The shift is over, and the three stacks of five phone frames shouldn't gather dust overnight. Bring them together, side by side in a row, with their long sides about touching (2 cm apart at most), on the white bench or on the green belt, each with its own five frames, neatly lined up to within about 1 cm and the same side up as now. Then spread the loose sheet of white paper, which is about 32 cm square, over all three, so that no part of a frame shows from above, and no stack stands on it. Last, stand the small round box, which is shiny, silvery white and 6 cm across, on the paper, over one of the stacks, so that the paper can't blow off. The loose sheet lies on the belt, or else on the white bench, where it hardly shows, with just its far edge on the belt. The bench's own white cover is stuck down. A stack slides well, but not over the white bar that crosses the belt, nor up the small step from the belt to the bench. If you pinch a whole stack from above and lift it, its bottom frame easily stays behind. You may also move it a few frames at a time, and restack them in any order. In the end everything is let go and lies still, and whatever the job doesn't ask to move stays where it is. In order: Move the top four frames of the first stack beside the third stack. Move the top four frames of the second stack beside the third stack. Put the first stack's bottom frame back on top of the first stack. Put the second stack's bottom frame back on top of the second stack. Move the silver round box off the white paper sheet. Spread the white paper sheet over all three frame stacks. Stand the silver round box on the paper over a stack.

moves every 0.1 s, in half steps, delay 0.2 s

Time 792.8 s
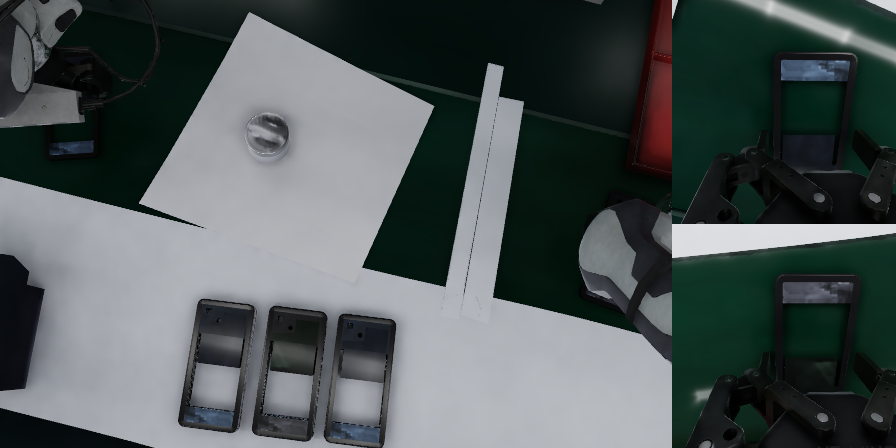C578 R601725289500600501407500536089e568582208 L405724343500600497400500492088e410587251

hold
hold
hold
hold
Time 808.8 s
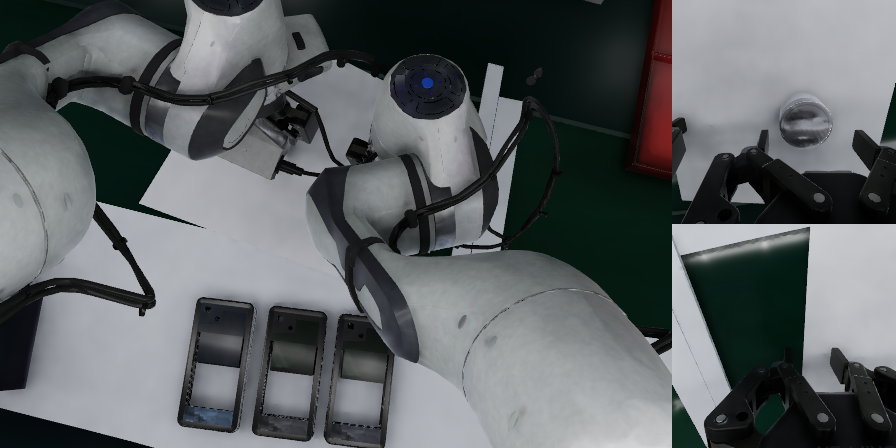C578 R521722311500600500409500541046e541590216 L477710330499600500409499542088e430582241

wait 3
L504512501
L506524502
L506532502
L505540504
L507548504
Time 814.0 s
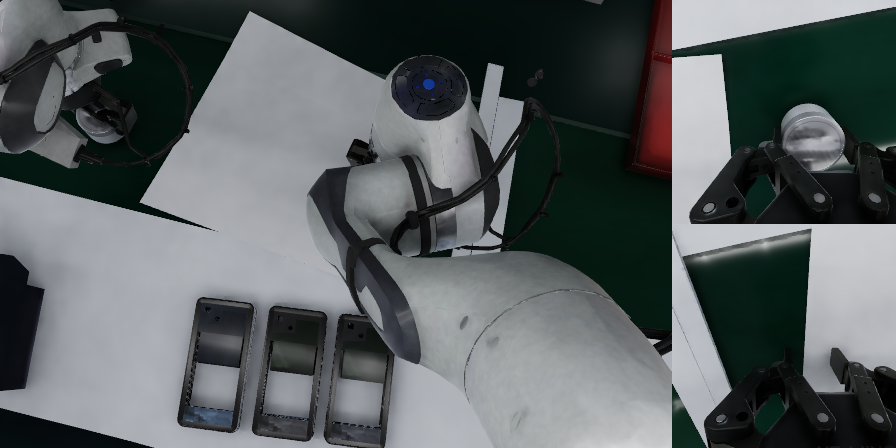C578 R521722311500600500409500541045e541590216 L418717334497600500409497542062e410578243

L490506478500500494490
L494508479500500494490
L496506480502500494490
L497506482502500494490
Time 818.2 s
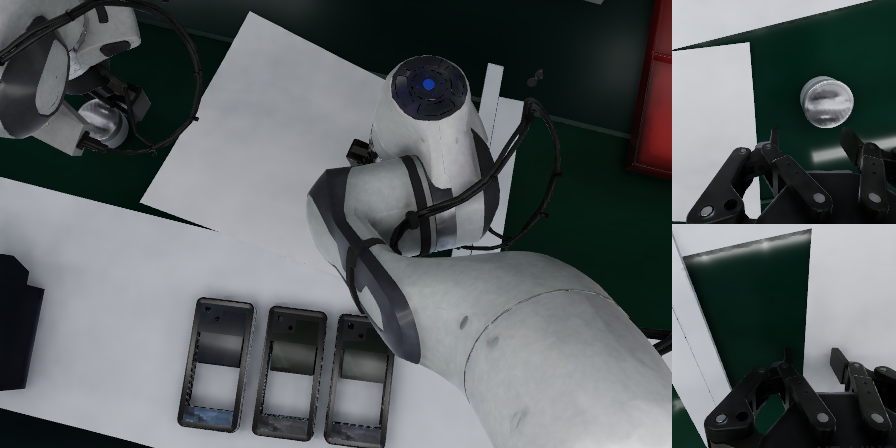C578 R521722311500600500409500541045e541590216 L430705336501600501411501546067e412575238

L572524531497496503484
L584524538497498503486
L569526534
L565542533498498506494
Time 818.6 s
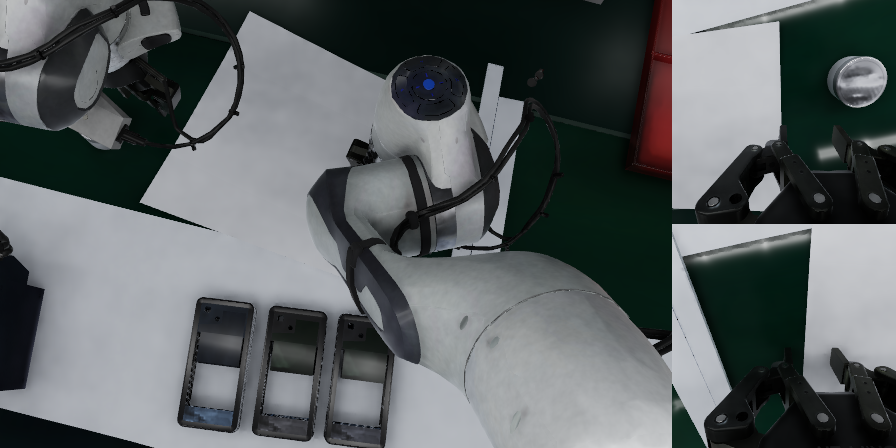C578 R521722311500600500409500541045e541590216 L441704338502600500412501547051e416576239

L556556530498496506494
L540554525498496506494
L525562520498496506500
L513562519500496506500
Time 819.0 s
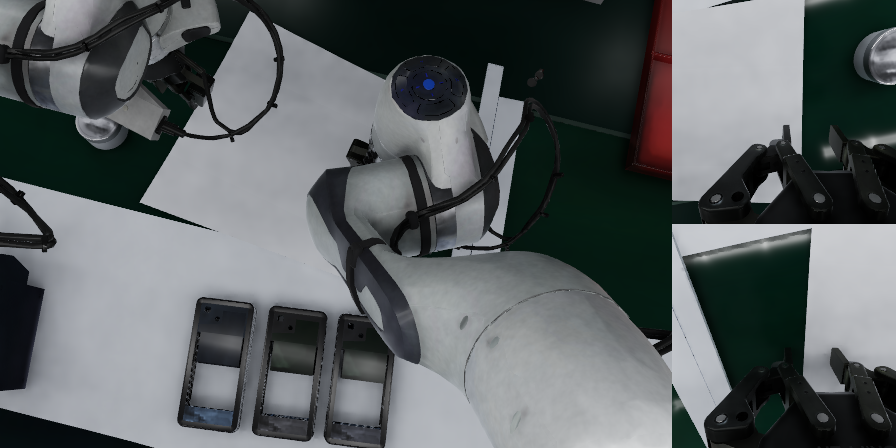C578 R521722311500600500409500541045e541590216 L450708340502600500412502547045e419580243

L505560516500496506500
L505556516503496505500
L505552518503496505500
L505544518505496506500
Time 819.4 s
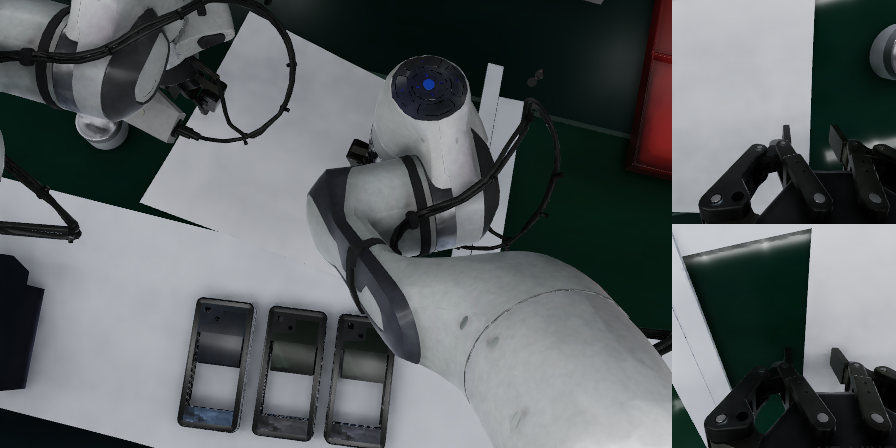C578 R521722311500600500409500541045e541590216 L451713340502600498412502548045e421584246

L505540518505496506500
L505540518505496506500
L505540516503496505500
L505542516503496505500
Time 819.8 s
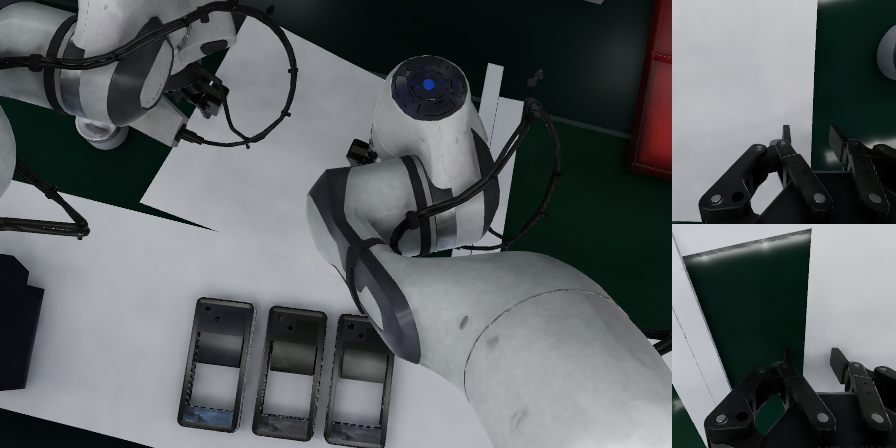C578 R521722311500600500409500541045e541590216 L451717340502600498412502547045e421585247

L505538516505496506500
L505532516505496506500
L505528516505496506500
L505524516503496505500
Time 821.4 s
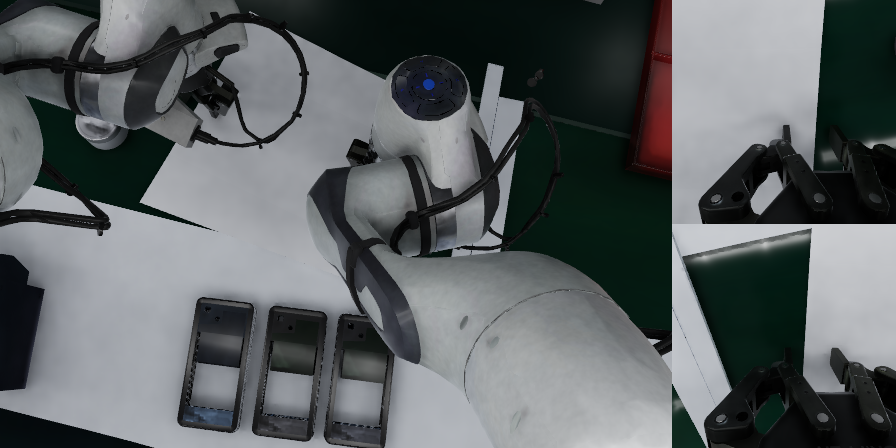C578 R521722311500600500409500541045e541590216 L452723343500600500411500546045e422590250

L495496494
L495496494
L495496494
R500500500500500500460 L495496494500500500460
R500500500500500500460 L497496495500500500460
R500500500500500500460 L498496493500500500460
R500500500500500500471 L498496493500500500472
R500500500500500500487 L498498493500500500487
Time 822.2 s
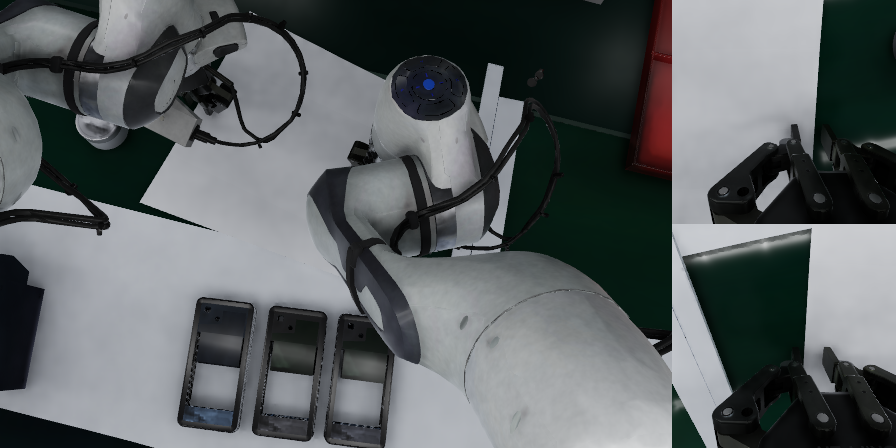C578 R521722311500600500409500541014e541590216 L452722343500600500411500546013e422590250

R498500499500500500492 L500498494500500500492
R498500499500500500492 L501500496500500500492
R498500499500500500492 L503500497500500500492
L502502499
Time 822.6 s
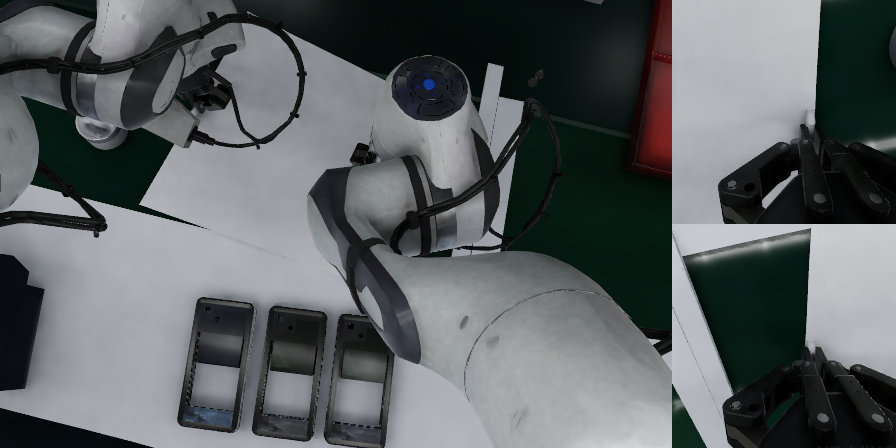C578 R521723311500600500409500541008e541590216 L451722342499600500411499546008e422589250

hold
hold
hold
R496458501 L506462500
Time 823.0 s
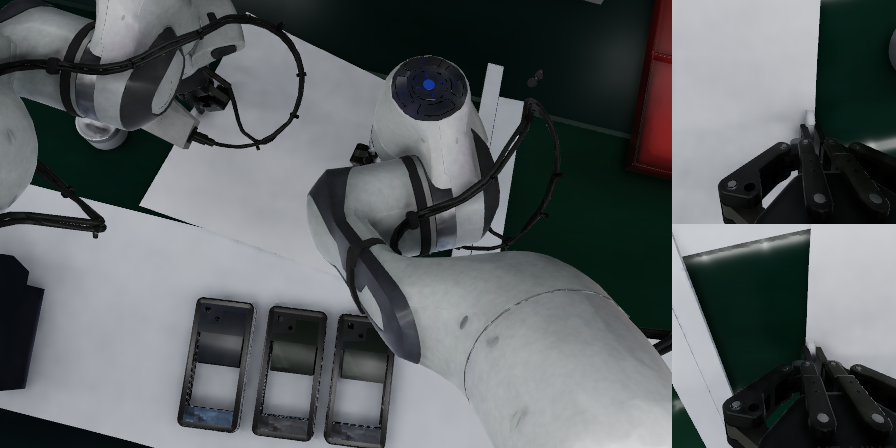C578 R521723311500600500409500541008e541590216 L451722342499600500411500546008e422589249

R493418502 L509422499
R493376502 L509382497
R495346496 L507356492
R499330489 L502344488
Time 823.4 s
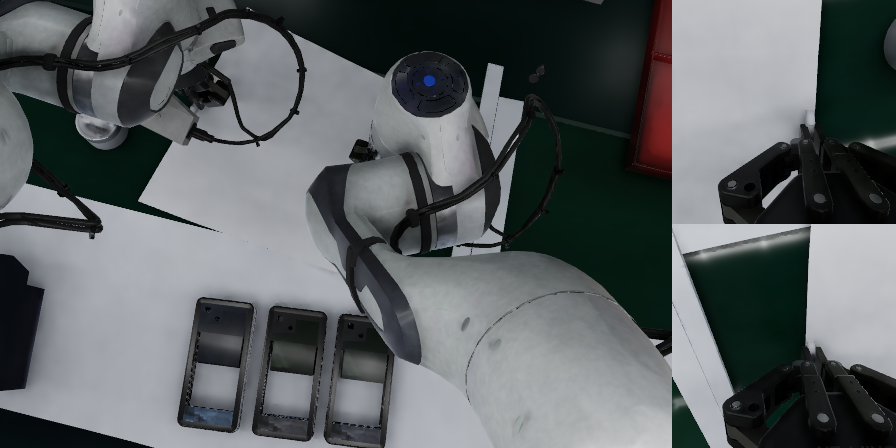C578 R521717313500600501409499541008e541587214 L452715343500600501411499546008e421586247

R501328484 L500344487
R501380482 L498394487
R501430482 L499444489
R501474484 L500486492
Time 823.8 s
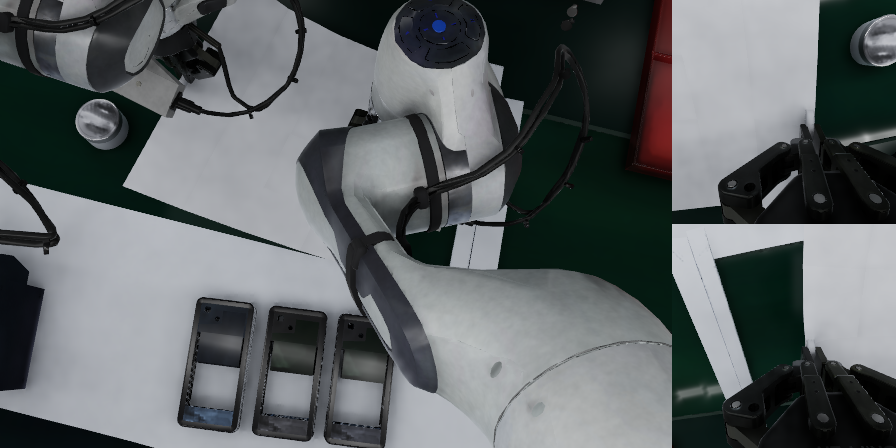C578 R520693314501600502408500540008e542579207 L452692343500600501411499546008e419578240

R502500486 L502510494
R502504486 L503512497
R502500488 L504508501
R500498492 L505506504
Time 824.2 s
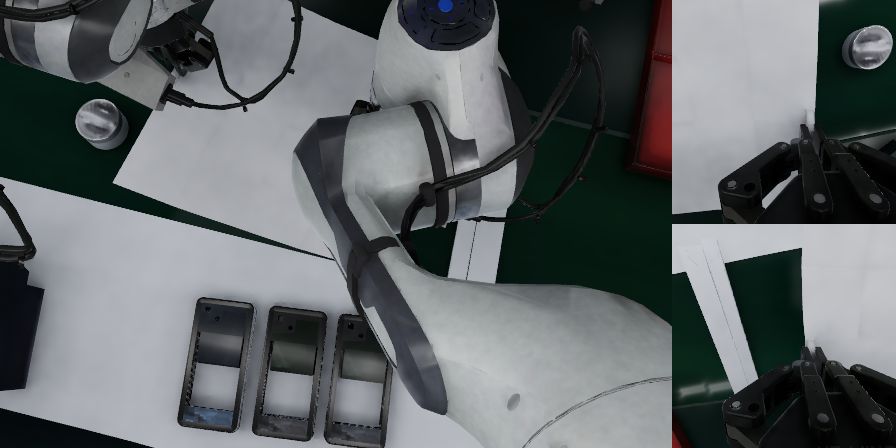C578 R520690313501600501408500540008e542577204 L452689342499600501411499546008e419575237

R499496496 L505504504
R499496498 L506504506
R501496498 L506502508
R502496501 L506500508
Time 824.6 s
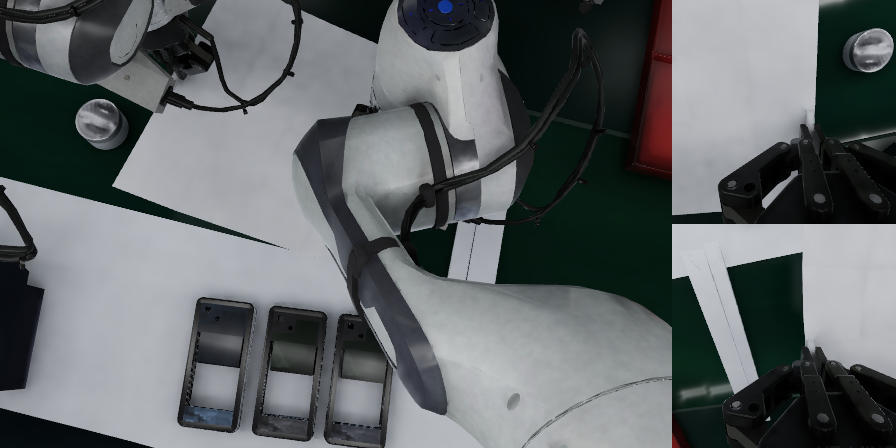C578 R520691312501600500409501541008e542577204 L452690341499600500411499546008e419575237

R502494501 L503498509
R502494501 L504498507
R502494501 L503498505
R502496501
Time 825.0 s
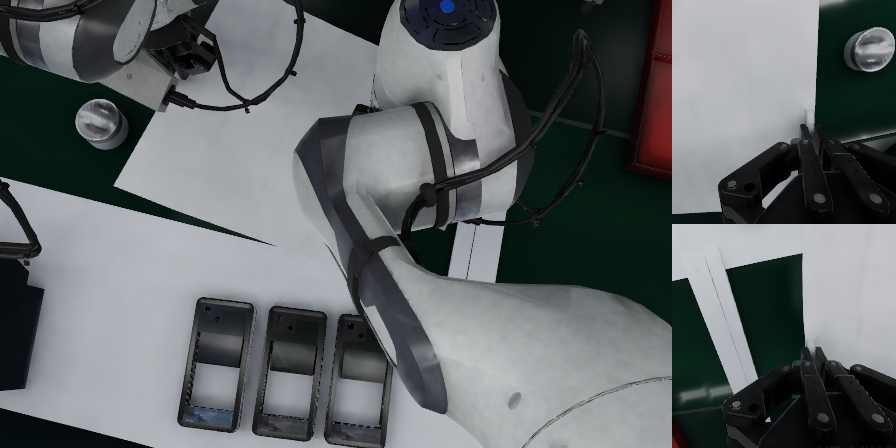C578 R520691312500600500409500541008e542577204 L452690342499600500411499546008e419576238

hold
hold
hold
hold
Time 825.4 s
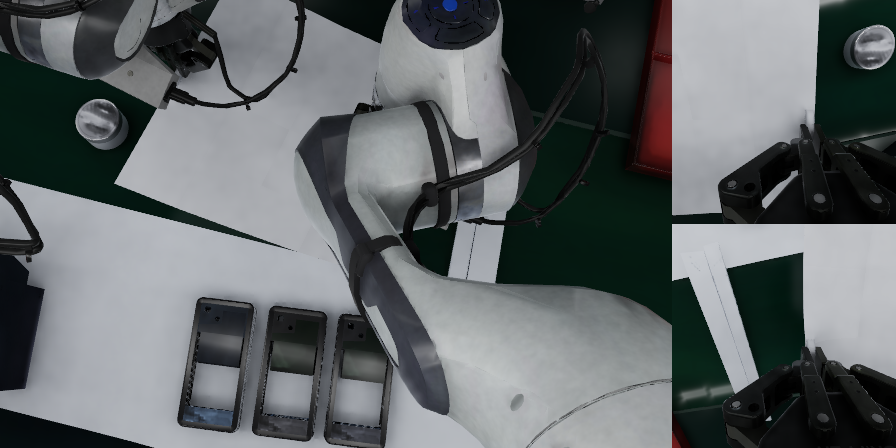C578 R520690312500600500409500541008e543576203 L452690342499600500411499546008e419576238

hold
R499490475 L500488473
R501478450 L500476446501498498492
R500468425500496500492 L498462418
R499472429 L496462419
R499478420502494501492 L491464401501494498492
R498488418502490501492 L488470390501490498492
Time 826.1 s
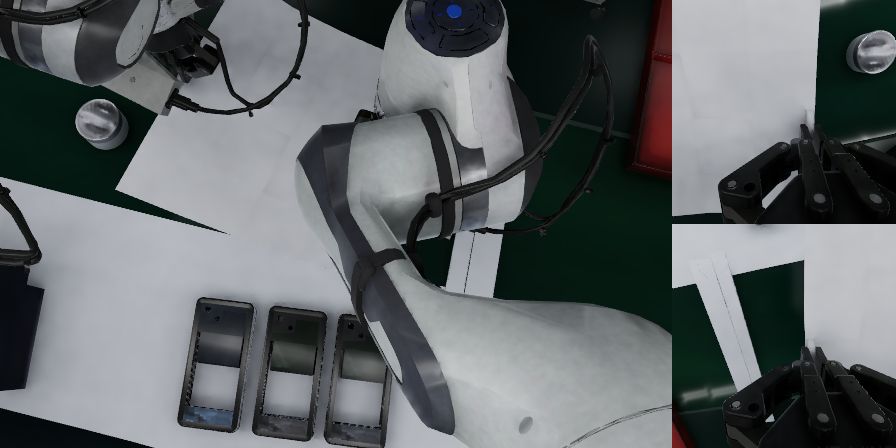C578 R521687306500600499409501541008e543573200 L453688338499600499411499546008e419573235

R500498427502490501492 L488480396502490499492
R498502426504488501492 L489486392503490497492
R498504426504488501492 L490488388505490497492
R499504420504488501492 L488490381506488495492
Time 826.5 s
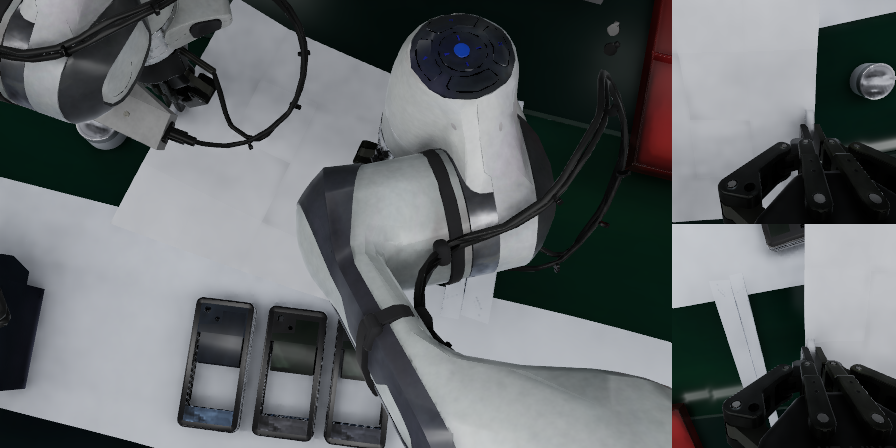C578 R522685297501600498408501538008e544568192 L453686326498600498410499543008e417568226

R498502439504490501492 L490490403506490495492
R498500437506488502492 L491488401506490495492
R497500434506488502492 L490488396506490495492
R498500426506486502492 L491490386505488497492
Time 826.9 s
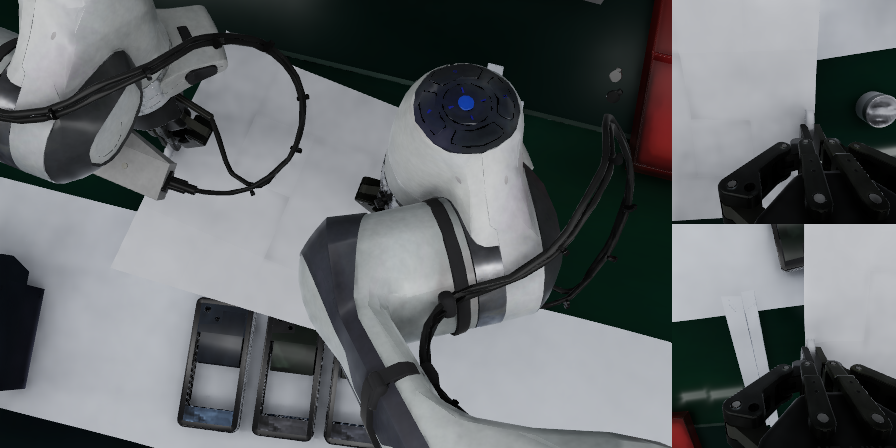C578 R522685288501600498406502534008e545564186 L452686314498600497408499538008e415563218

R497500441504490501492 L493490406505490497492
R498498437506488502492 L492490403507490496492
R497498434506488502492 L491488399507490496492
R497500428506486502492 L490490388507490496492
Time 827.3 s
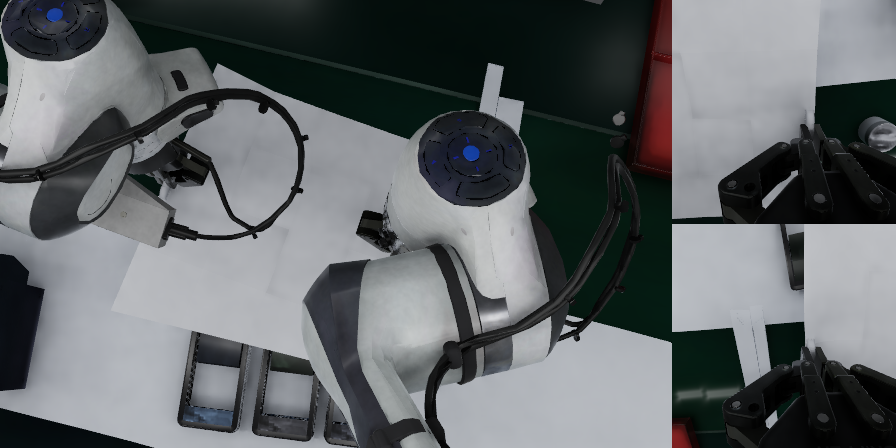C578 R523685280501600498405502531008e545561180 L452686303498600497406499534008e413560211

R497500441506490502492 L491490407507492496492
R498498439506488502492 L490488403507490496492
R497498434506488502492 L489488398507490496492
R497498428506486502492 L490490388507488496492
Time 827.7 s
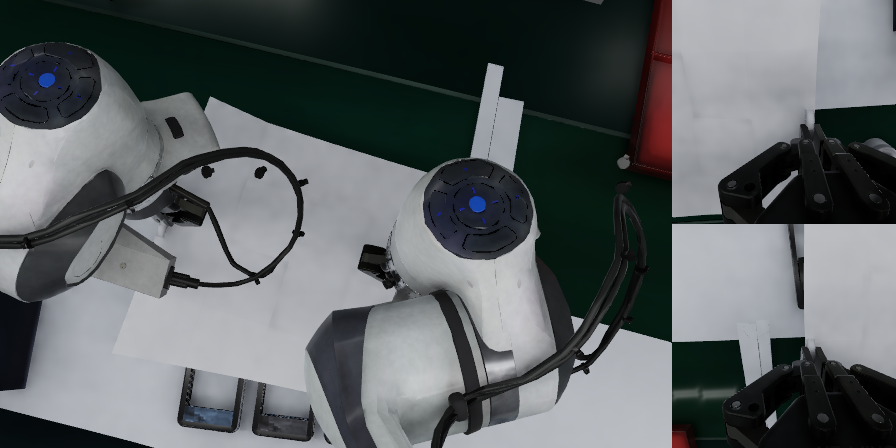C578 R523685271501600497403501526008e546559173 L451686291498600497405499530008e410557201

R497498443506488500492 L490492409507492496492
R495496440506488500492 L489490407507490496492
R495496436506488500492 L488490402507490496492
R495498429506486502492 L489492392507488496492
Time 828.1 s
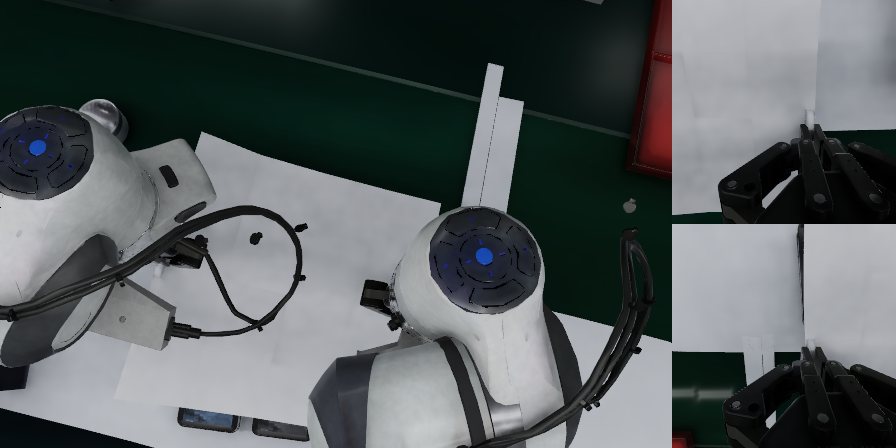C578 R524685262501600497402501522009e547557166 L451685279498600496403499526008e407556191

R494498444508488502492 L488492409507492496492
R497498441508488502492 L487494406509490497492
R496500438508488500492 L486496404509490497492
R497502434508488500492 L485498399509490499492
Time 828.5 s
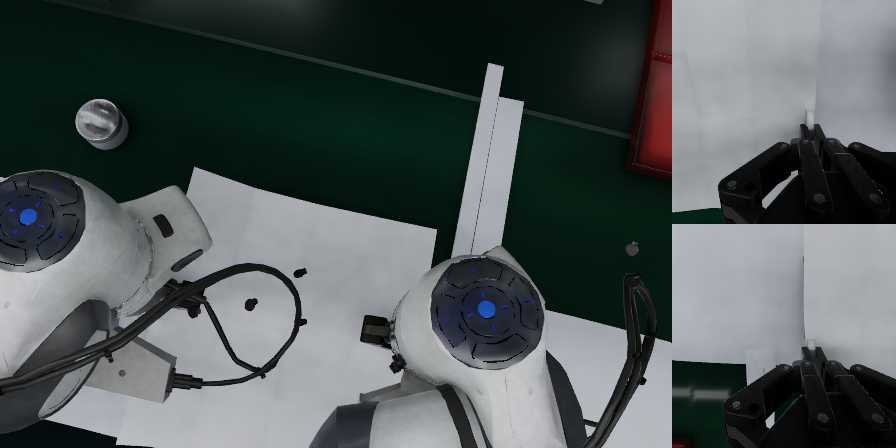C578 R524686254500600497401501517009e548556159 L451685267498600496402499522008e404556182

R495526442508488500492 L486524410509490499492
R496548453508490500492 L485546426509492499492
R496566472506492500492 L484566451507494496492
R496576484506494502492 L484576470507496496492
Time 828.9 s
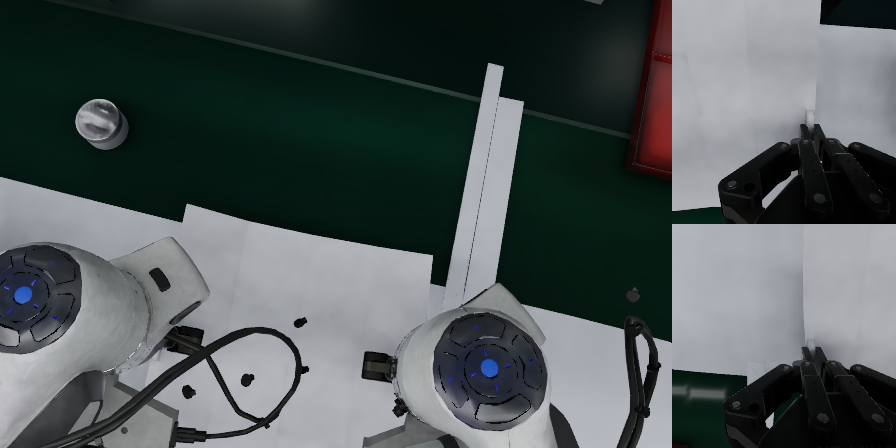C578 R524688246501600498401501513009e548556154 L451688255498600497402499517008e401556175

R495574496504496501492 L486574483505498497492
R493574502 L491572489
R492568506 L494568492
R493560508 L496562493
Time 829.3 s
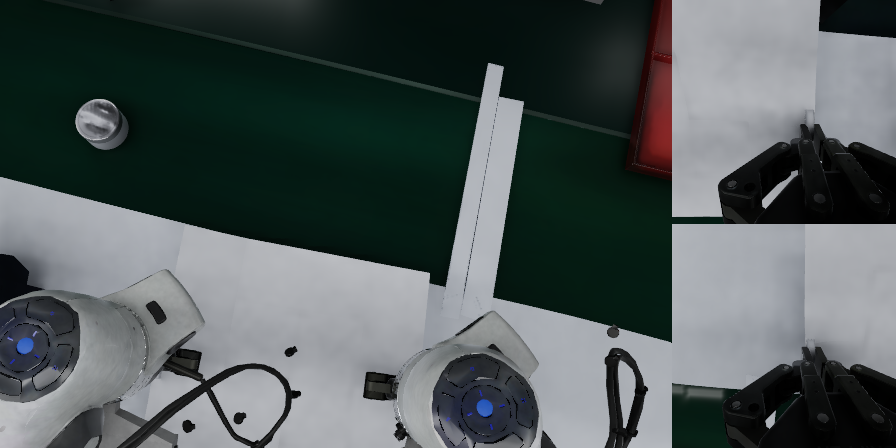C578 R525697243500600499401500513009e548556157 L449697253499600499401500516008e402556177

R494552506 L494554494
R496536507 L492538493
R496530507 L491530495
R496526507504496499492 L491524495
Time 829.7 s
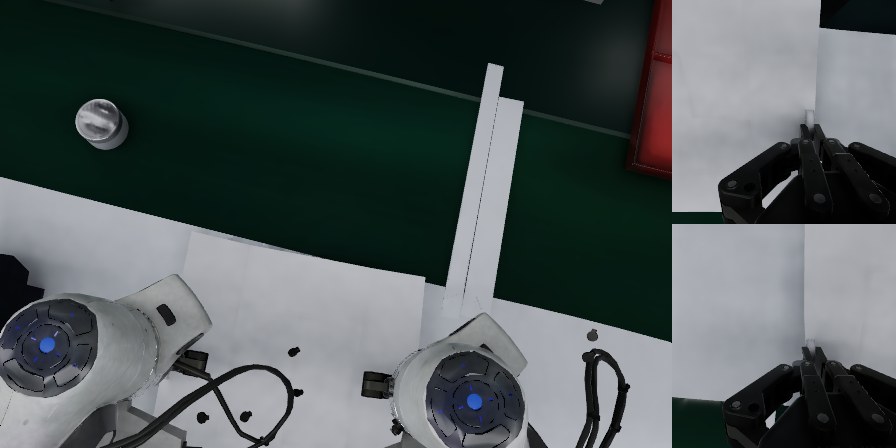C578 R524704243500600498401500513009e546557164 L450704252500600498401500516008e406556185

R497526510504496499492 L490524497
R498530508504496499492 L490526497
R498532508 L489528496
R498530506 L489528496
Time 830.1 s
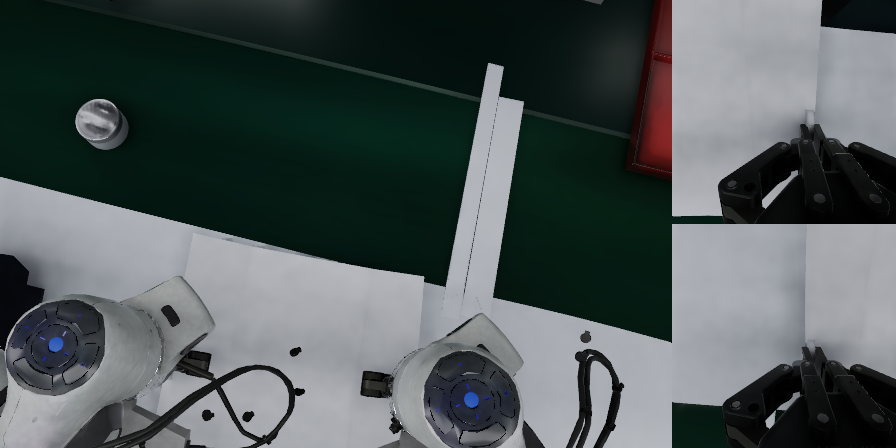C578 R524707243500600498401500513009e546557167 L450706252500600498401500516008e408556188

R498524506 L487522496
R496518507504494499492 L489516496
R494514506504494499492 L490510497
R494510506504494499492 L490506497
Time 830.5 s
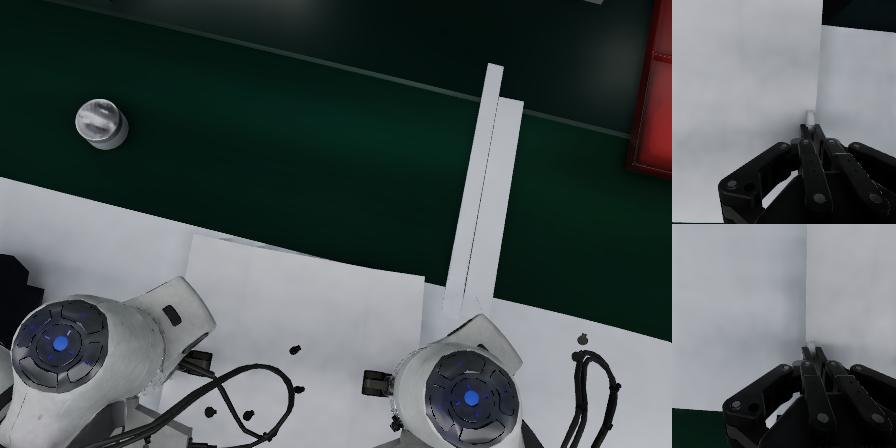C578 R525709243499600498401500513008e546558170 L450709252500600497401500515008e409556191

R494510505502494499492 L493506496
R497508503 L489506495
R502504501 L487506494
R504500501 L488504498
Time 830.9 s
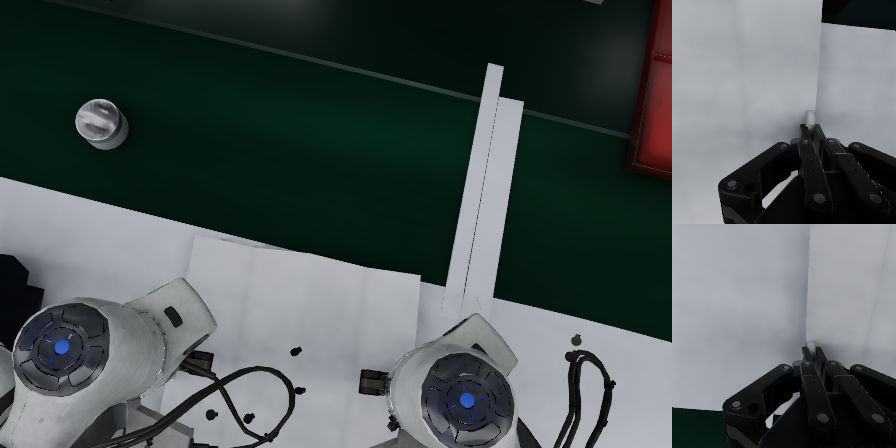C578 R523710244499600500401499511008e545558171 L450709252500600499401500516008e410556191

R503498503 L492500500
R501496502
R501498502
hold
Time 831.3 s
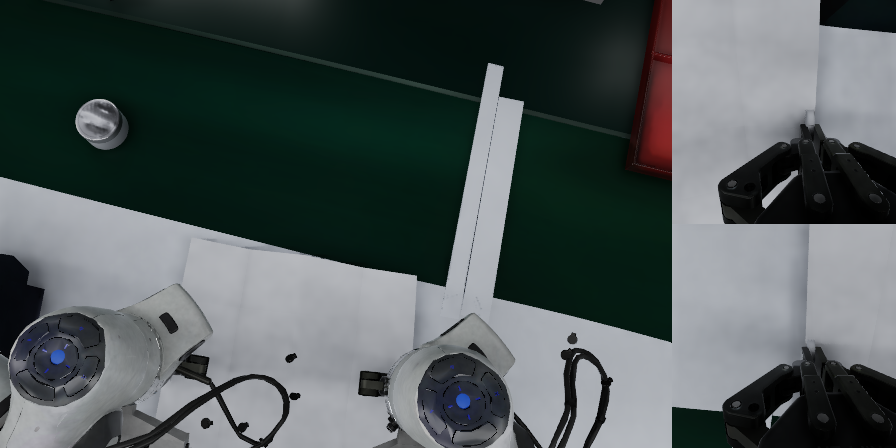C578 R524711244500600500400500510008e545559171 L449710252500600500401500516008e410556191

hold
hold
hold
hold
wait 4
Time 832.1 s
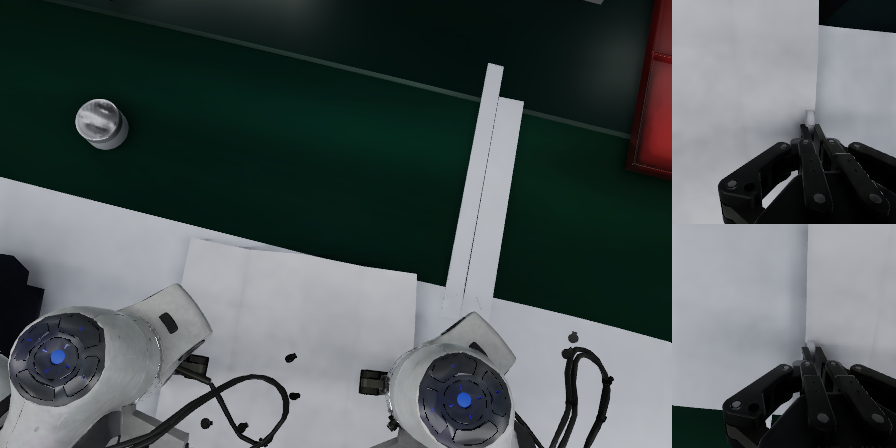C578 R524711244500600500401500510008e545559171 L449710252500600500401500516008e410556191

hold
hold
hold
hold
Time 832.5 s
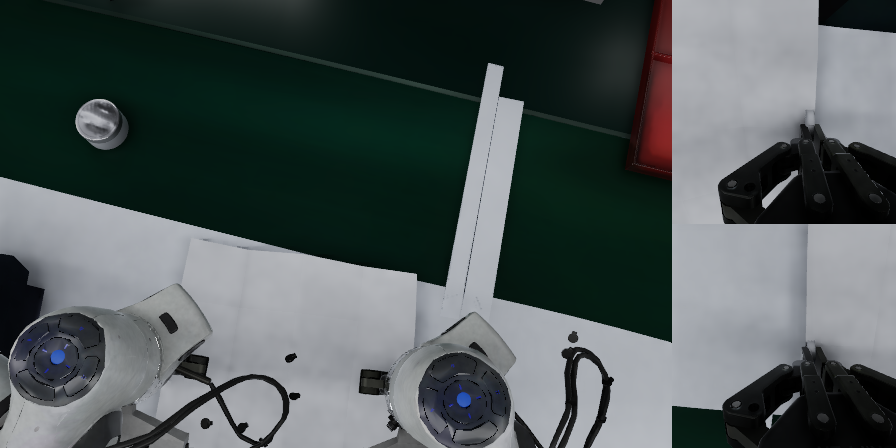C578 R524711244500600500401500511008e545559171 L449710252500600500401500516008e410556191

hold
hold
hold
hold
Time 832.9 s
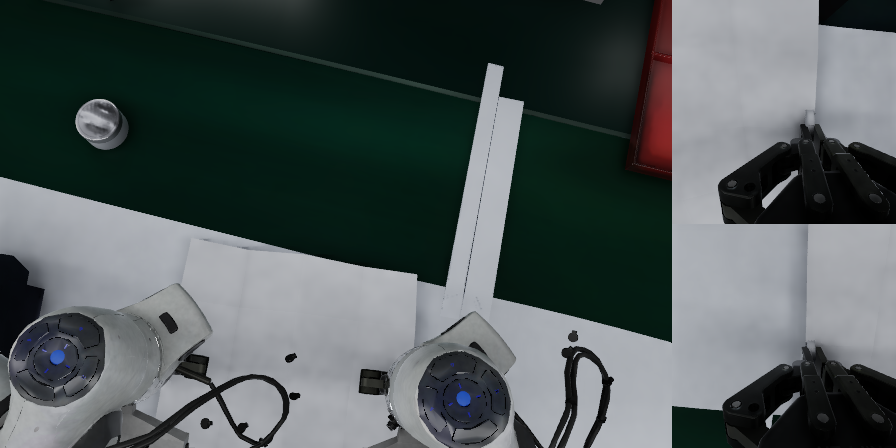C578 R524710244500600500401500511008e545559171 L449710252500600500401500516008e410556191

hold
hold
hold
hold
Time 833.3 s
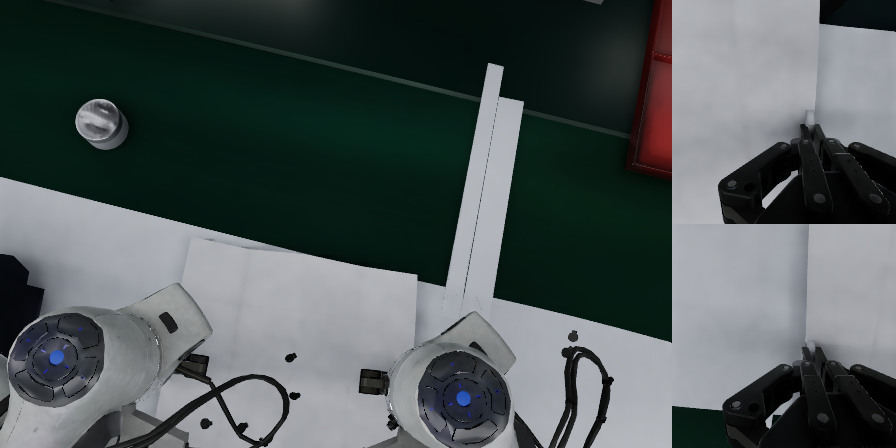C578 R524710244500600500401500511008e545559171 L449710252500600500401500516008e410556191

R501498498500500500526 L501500498500500500522
R501498498500500500526 L501500498500500500522
R500498500502500501526 L501500498500500500522
R500498500502500501515 L500500500500500500511
R500498500
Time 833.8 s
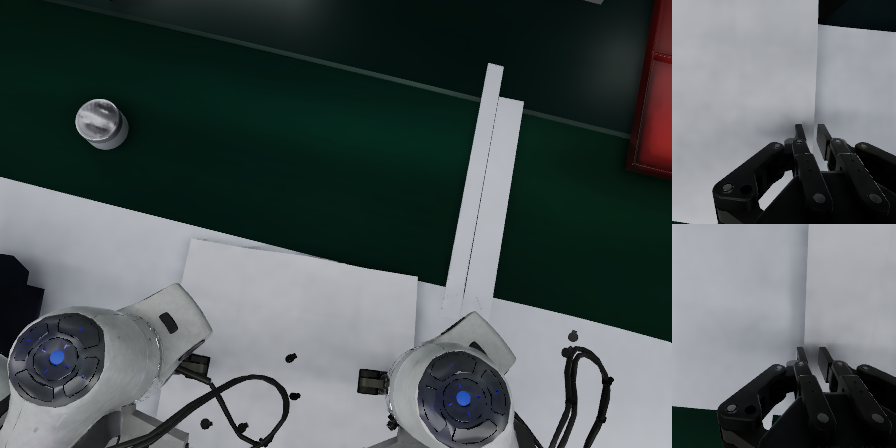C578 R524710244500600499401500511031e545559171 L449710252500600500401500516030e410556191

R500498500
R500498500
R500498500
R500498500
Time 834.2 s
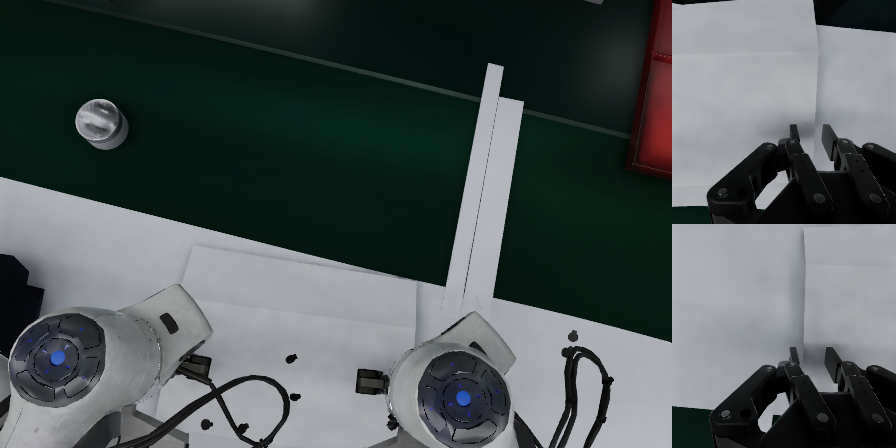C578 R524710244500600499401500511034e545559171 L449710252500600500401500516030e410556191

R500498500
R501500498
hold
R506478495 L493476502500500500505
R511456493 L486450504500500500505
